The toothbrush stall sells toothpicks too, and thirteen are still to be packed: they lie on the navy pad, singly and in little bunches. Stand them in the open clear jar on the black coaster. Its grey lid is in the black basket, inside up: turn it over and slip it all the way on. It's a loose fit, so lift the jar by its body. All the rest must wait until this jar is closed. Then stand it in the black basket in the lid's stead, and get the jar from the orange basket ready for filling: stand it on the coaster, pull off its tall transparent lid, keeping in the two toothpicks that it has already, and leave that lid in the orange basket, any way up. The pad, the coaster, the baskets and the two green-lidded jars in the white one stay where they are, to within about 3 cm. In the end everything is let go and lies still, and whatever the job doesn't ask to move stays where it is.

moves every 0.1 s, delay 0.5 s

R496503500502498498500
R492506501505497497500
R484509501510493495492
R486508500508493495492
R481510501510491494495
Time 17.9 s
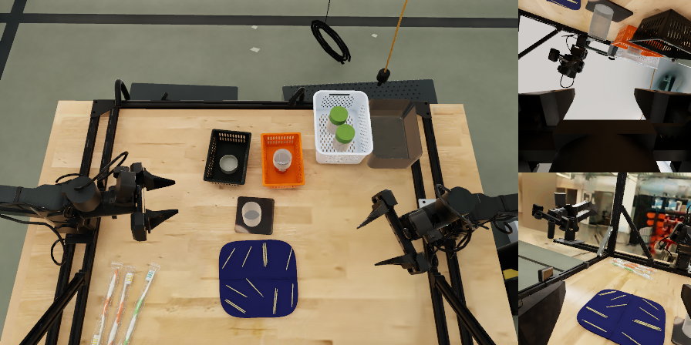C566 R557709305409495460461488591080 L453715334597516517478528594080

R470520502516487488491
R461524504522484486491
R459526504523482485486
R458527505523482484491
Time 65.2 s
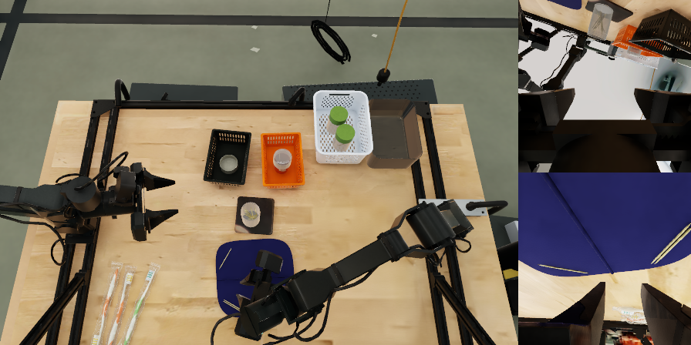C566 R488744284442579520475506403024 L453715334597516517478528594080

R500504500
hold
hold
hold
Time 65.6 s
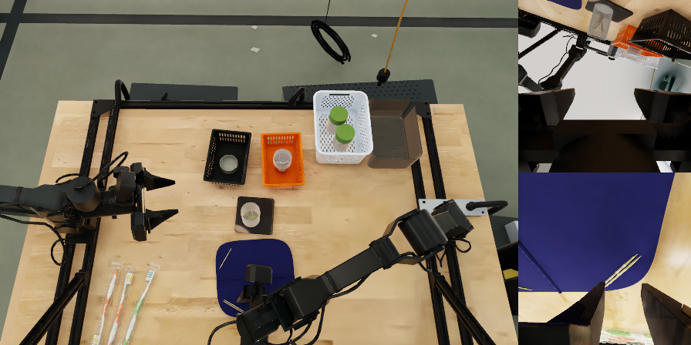C566 R487750277445583506495504400024 L453715334597516517478528594080

hold
hold
hold
hold
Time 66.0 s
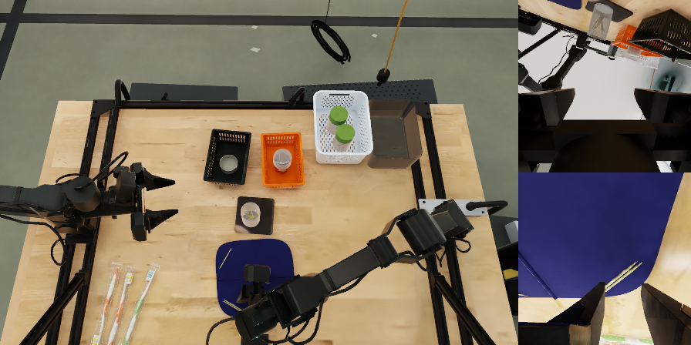C566 R487750276445584504497503400024 L453715334597516517478528594080

R500501500
R500503499
R500506499
R499508499
R499508499
R499505499
R499502500501500501476
R500502500501500500476
R501502500500500500486
R501502502
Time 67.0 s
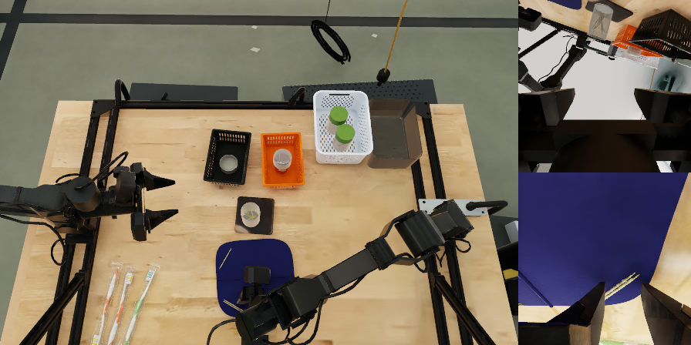C566 R487753276445584504497503400024 L453715334597516517478528594080

R501503502
hold
hold
hold
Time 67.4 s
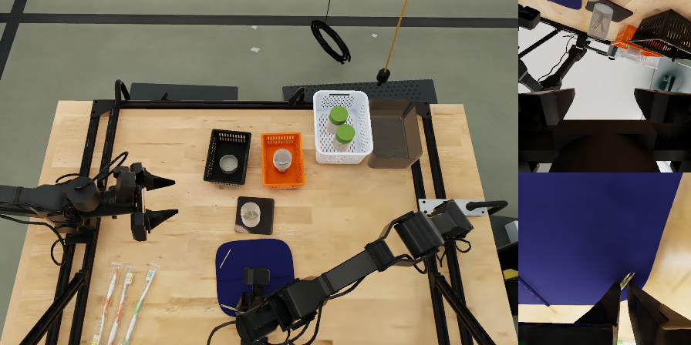C566 R486753275444583504497503400005 L453715334597516517478528594080

R501496500497504498496
R501492500493508496496
R501482507485518492496
R502473512478525489497
R503467525473531488497
R505468536471533487497
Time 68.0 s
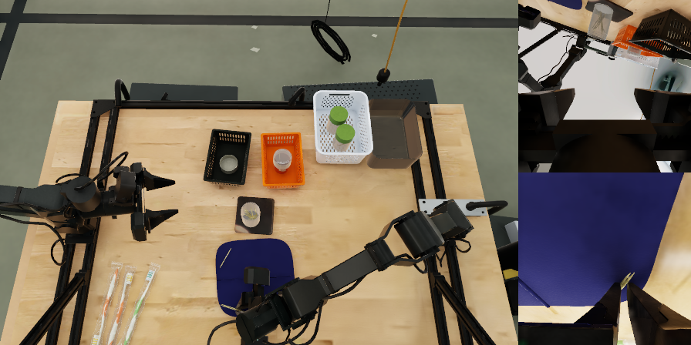C566 R486753275444583504496502400005 L453715334597516517478528594080

R506470548471534486497
R507471552470534485497
R507470554470534486497
R507471554471534486497
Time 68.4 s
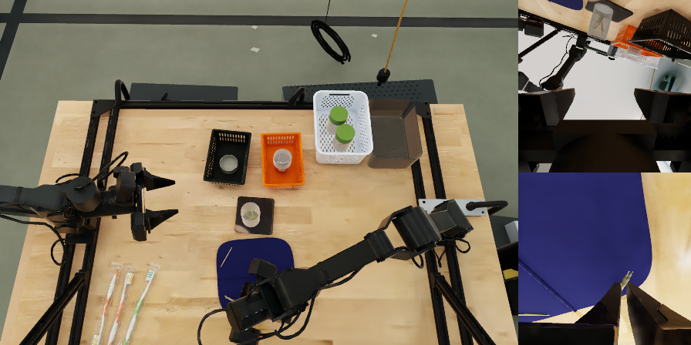C566 R488747280457590500468484407004 L453715334597516517478528594080

R507470553471534486497
R507470553470534486497
R506475550472533486497
R505480546473531487497
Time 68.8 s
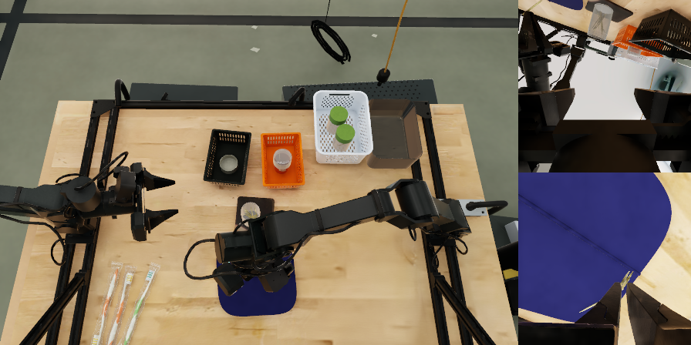C566 R491734302472593478420464451004 L453715334597516517478528594080

R503498532478526489497
R502514522481522491497
R500527509486516494497
R498531502490512496497
